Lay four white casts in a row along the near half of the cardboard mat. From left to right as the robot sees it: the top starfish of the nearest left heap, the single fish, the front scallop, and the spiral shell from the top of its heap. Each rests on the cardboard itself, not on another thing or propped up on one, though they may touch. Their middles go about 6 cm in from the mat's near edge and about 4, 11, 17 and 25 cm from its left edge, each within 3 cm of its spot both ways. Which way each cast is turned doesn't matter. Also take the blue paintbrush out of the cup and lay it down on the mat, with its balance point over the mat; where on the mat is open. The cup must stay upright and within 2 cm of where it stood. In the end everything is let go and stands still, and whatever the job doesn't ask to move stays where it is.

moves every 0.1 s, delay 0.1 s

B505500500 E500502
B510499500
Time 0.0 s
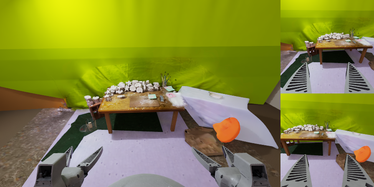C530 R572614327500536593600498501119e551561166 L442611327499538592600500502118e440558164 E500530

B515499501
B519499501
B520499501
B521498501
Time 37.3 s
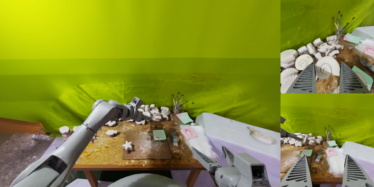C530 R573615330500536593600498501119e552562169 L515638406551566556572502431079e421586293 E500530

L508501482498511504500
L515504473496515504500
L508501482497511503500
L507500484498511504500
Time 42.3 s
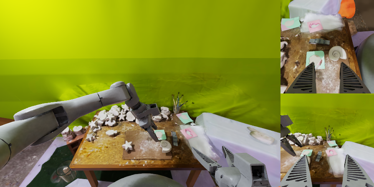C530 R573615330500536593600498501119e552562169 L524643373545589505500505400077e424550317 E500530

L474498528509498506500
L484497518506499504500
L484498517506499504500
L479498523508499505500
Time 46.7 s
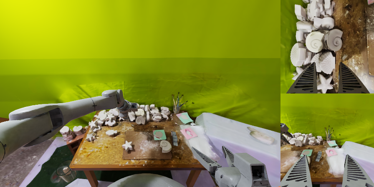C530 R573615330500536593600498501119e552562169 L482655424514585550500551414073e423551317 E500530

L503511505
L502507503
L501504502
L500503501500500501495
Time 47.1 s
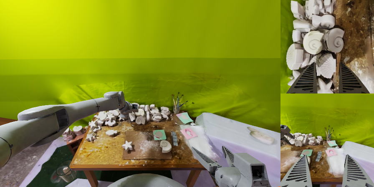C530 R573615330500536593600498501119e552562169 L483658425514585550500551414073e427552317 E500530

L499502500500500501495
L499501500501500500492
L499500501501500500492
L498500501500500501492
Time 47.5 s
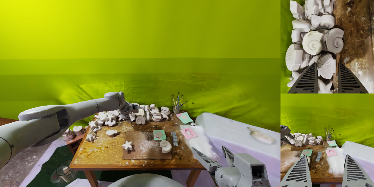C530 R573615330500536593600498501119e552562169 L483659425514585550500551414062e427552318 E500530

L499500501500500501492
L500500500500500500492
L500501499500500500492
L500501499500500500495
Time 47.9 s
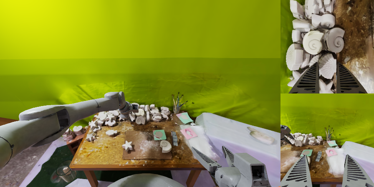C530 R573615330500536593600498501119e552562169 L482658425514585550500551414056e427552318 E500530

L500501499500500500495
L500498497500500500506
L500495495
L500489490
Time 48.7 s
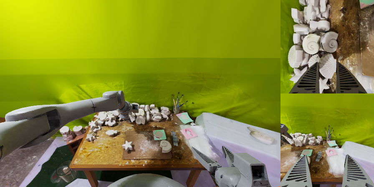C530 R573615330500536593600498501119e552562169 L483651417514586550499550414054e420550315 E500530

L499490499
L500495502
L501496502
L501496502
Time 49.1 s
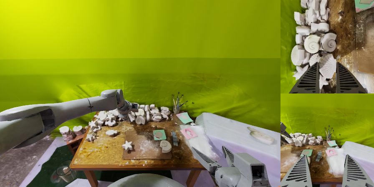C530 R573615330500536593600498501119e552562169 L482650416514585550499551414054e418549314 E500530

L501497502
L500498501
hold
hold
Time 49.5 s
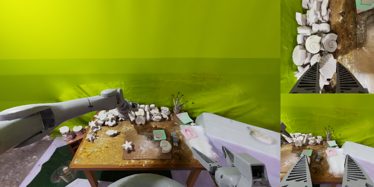C530 R573615330500536593600498501119e552562169 L482649416514585550500551414054e417549314 E500530

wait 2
L509499488500503500500
L518498477500506500500
L520500470500508500506
L518502468499508501500
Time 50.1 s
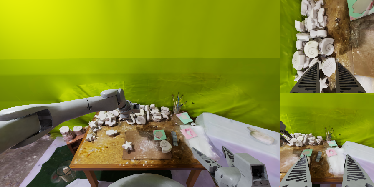C530 R573615330500536593600498501119e552562169 L489647409518585550494551414051e415549313 E500530

L518502468499508501506
L500500500500500500506
L500500500500500500500
L504500495500501500506
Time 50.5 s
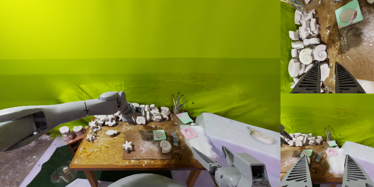C530 R573615330500536593600498501119e552562169 L492647404520585548490551414045e413549312 E500530

L504501494
L498503499500500501506
L499503499
L499503499500500500506
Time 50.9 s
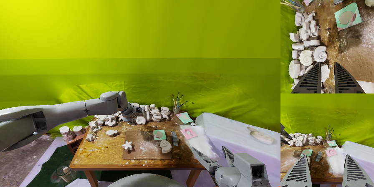C530 R573615330500536593600498501119e552562169 L493646403521585548489551414041e413549312 E500530

L499502499
L499502499500500500506
hold
L500501500500501500506
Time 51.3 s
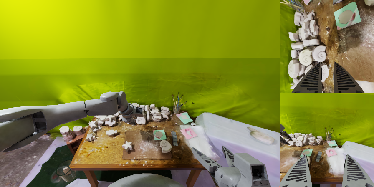C530 R573615330500536593600498501119e552562169 L493647403521585548490551414036e413549312 E500530

L500500500
L499500500500500500506
hold
L499501500500500500506
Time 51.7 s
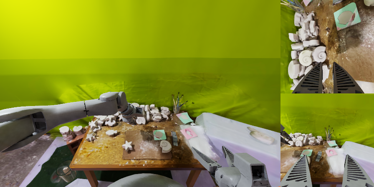C530 R573615330500536593600498501119e552562169 L493647403521585548489551415032e413549312 E500530

L500500500
L500500500500500500506
hold
L500500501500500500506
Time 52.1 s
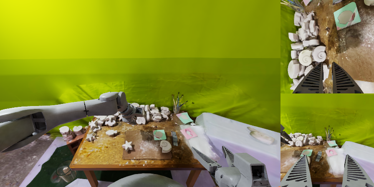C530 R573615330500536593600498501119e552562169 L493647403521585548489551415027e413549312 E500530

hold
L501500500500500500506
hold
L501500500500500500506
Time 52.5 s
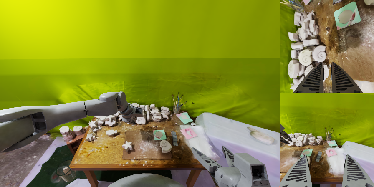C530 R573615330500536593600498501119e552562169 L493647403521585548489551414023e413549312 E500530

hold
L500500500500500500506
hold
L500500500500500500506
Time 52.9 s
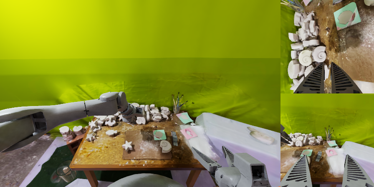C530 R573615330500536593600498501119e552562169 L493647403521585548489551414018e413549312 E500530

hold
L499500500500500500506
hold
L500500500500500500506
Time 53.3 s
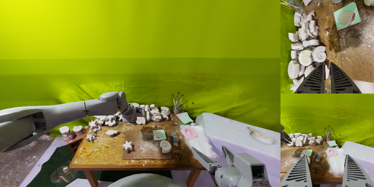C530 R573615330500536593600498501119e552562169 L493647403521585548489551414014e413549312 E500530

hold
L500500500500500500506
hold
L500500500500500500506
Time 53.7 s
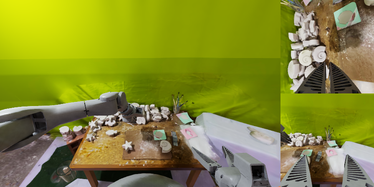C530 R573615330500536593600498501119e552562169 L493647403521585548489551414009e413549312 E500530

hold
L500500500500500500506
hold
L500500500500500500506
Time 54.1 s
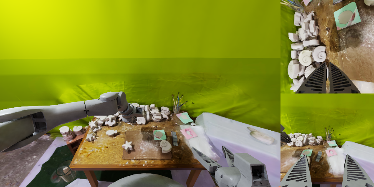C530 R573615330500536593600498501119e552562169 L493647403521585548489551414004e413549312 E500530

hold
L500500500500500500506
hold
L500500500500500500506
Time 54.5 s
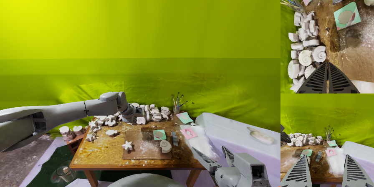C530 R573615330500536593600498501119e552562169 L493647403521585548489551414001e413549312 E500530

hold
L500500500500500500506
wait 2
L493501506500503501540
L485502511500506501540
L479501515500507501540
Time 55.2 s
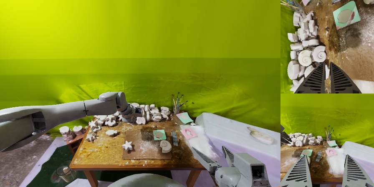C530 R573615330500536593600498501119e552562169 L491648404523585547485551415034e412548311 E500530

L479501514500506500538
L482501513500505500527
L489500507500503500512
L492500505500503500500
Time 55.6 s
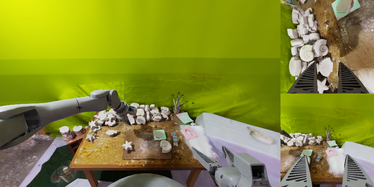C530 R573615330500536593600498501119e552562169 L484648409526585545479551417070e410546310 E500530

L492501505
L491501506500502501500
L494500504500503501500
L495500504
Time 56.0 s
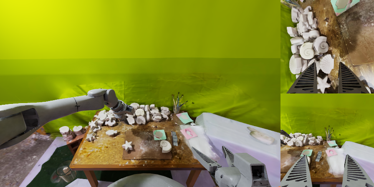C530 R573615330500536593600498501119e552562169 L482649411527585544475551417071e409546310 E500530

L495500504500502500500
L495500503
L496500503500502500500
L495500503
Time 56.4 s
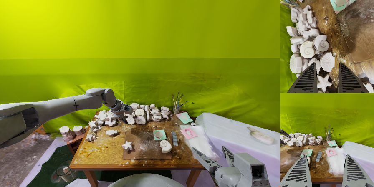C530 R573615330500536593600498501119e552562169 L480649412528585544473551418071e409545310 E500530

L497500502
hold
hold
hold
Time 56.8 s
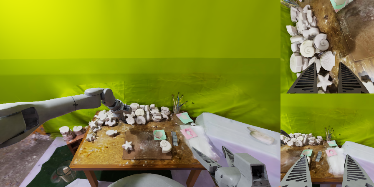C530 R573615330500536593600498501119e552562169 L479649413528585544473551418071e410545311 E500530

L502508504
L505518508499501500500
L508520508
L509519507
L507514505
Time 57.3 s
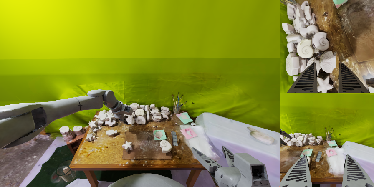C530 R573615330500536593600498501119e552562169 L481656416528586543473550418071e415547313 E500530

L506511503
L504507501
L503505500
L501503500500501500495
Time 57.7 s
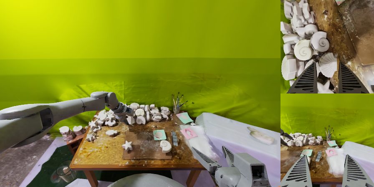C530 R573615330500536593600498501119e552562169 L482658417529586543472550418071e418549315 E500530

L501502499500501500495
L501501499500500500492
L501501500500500500492
L501501500500500500492
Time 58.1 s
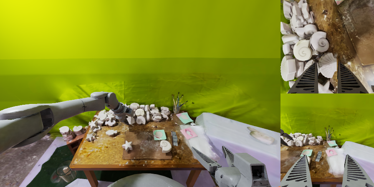C530 R573615330500536593600498501119e552562169 L482659417529586543472550418060e418549315 E500530

L501501500500500500492
L500500499500500500492
L500500499500500500492
L500500500500500500495
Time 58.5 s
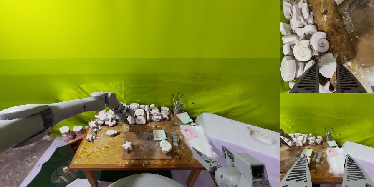C530 R573615330500536593600498501119e552562169 L482659417529586543472550418056e418549315 E500530

L500501500500500500495
L500498497500500500506
L500495495
L499489490
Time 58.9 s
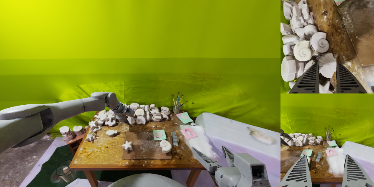C530 R573615330500536593600498501119e552562169 L483658416529586543472550418055e416548314 E500530

L499484487
L499476483
L499471482500499499506
L498480489500499499506
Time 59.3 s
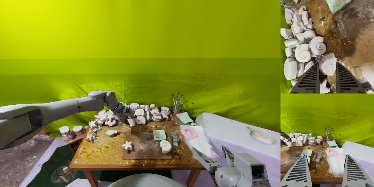C530 R573615330500536593600498501119e552562169 L483651409529586542472550418051e411547311 E500530

L498491498e494501495
L500496501500500500506
L500500500
L500500500500500500506
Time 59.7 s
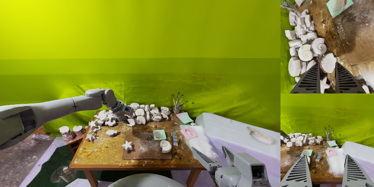C530 R573615330500536593600498501119e552562169 L482649409529586542472550418046e408546309 E500530

hold
L500499500500500500506
hold
L500499500500500500506
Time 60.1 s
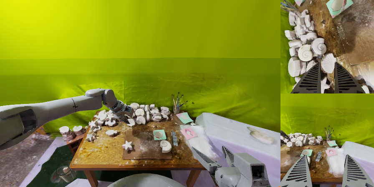C530 R573615330500536593600498501119e552562169 L482649409529586542472550418042e408546309 E500530

hold
L500500501500500500506
L499500501
L499500501500500500506
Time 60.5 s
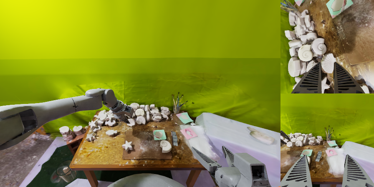C530 R573615330500536593600498501119e552562169 L482649409529586542472550418037e408546309 E500530

hold
L500500500500500500506
hold
L500500500500500500506
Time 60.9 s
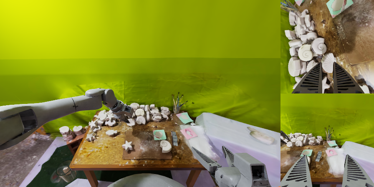C530 R573615330500536593600498501119e552562169 L482649409529586542472550418033e408546309 E500530

hold
L500500500500500500506
hold
L500500500500500500506
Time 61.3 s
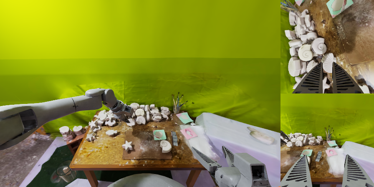C530 R573615330500536593600498501119e552562169 L482649409529586542472550418028e408546309 E500530

hold
L500500500500500500506
hold
L500500500500500500506
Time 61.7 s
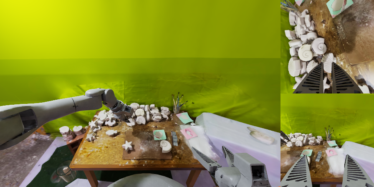C530 R573615330500536593600498501119e552562169 L482649409529586542472550418024e408546309 E500530

hold
L500500500500500500506
hold
L500500500500500500506
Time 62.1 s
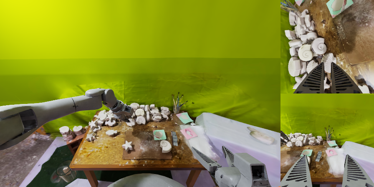C530 R573615330500536593600498501119e552562169 L482649409529586542472550418020e408546309 E500530

hold
L500500500500500500506
hold
L500500500500500500506
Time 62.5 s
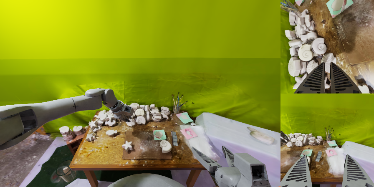C530 R573615330500536593600498501119e552562169 L482649409529586542472550418015e408546309 E500530

hold
L500500500500500500506
hold
L500500500500500500506
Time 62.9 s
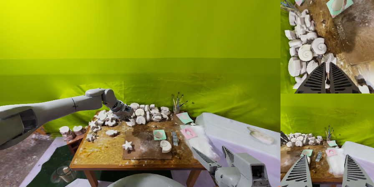C530 R573615330500536593600498501119e552562169 L482649409529586542472550418011e408546309 E500530

hold
L500500500500500500506
hold
L500500500500500500506
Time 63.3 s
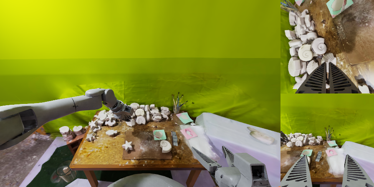C530 R573615330500536593600498501119e552562169 L482649409529586542472550418006e408546309 E500530

hold
L500500500500500500506
hold
L500500500500500500506
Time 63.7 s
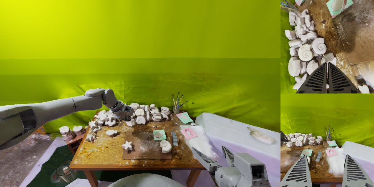C530 R573615330500536593600498501119e552562169 L482649409529586542472550418002e408546309 E500530

hold
L500500500500500500506
hold
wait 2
L500501499500494497540
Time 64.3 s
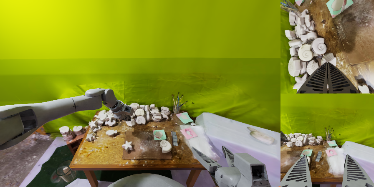C530 R573615330500536593600498501119e552562169 L482649409529586542472550418000e408547309 E500530

L500501499499489493540
L500504497498485490540
L498505497497484490540
L498507495497483490540
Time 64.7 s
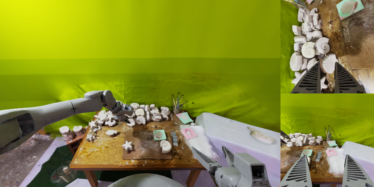C530 R573615330500536593600498501119e552562169 L483648409531583547494551414062e406550307 E500530

L498506496497483490534
L499507494497483490519
L499506495497483490508
L499508494497484490500
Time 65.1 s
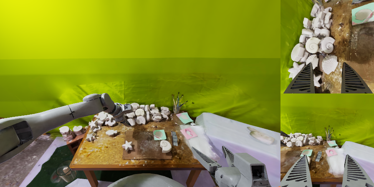C530 R573615330500536593600498501119e552562169 L482648410531579553527546415094e404556302 E500530

L499508494497484490500
L501509493496484490500
L501509492496484490500
L502508492497484490500e504530485
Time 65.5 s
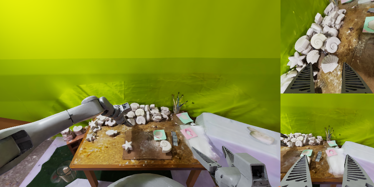C530 R573615330500536593600498501119e552562169 L481649410530577557550539422094e404563298 E500530

L502509492497484490500e506532484
L505514488495484489500
L505512490496484489500
L505510491497484490500
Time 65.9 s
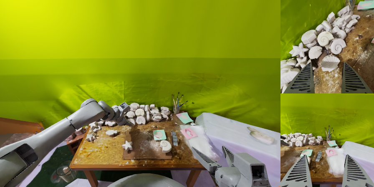C530 R573615330500536593600498501119e552562169 L480649411526574562572528437094e407574293 E500530

L506510490496485489500
L507509491496485489500
L506509492496484489500
L508508491496485489500
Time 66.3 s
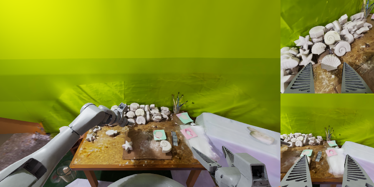C530 R573615330500536593600498501119e552562169 L478651410521572566590512458094e414587286 E500530

L508508491497485489500
L508506493498492493500
L509505493498499497500e502502498
L504501498e497497502
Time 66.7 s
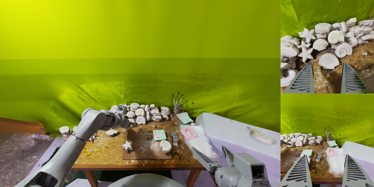C530 R573615330500536593600498501119e552562169 L480653408520572566594504467094e419593282 E500530

hold
hold
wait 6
L502507505500499500500
L504513510501498500500
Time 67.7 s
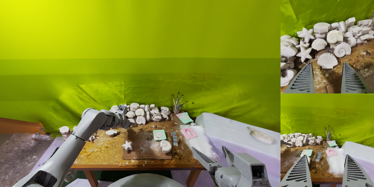C530 R573615330500536593600498501119e552562169 L481654408520572566594504467094e419593283 E500530

L504514513
L504513513
L503509511
L503506508
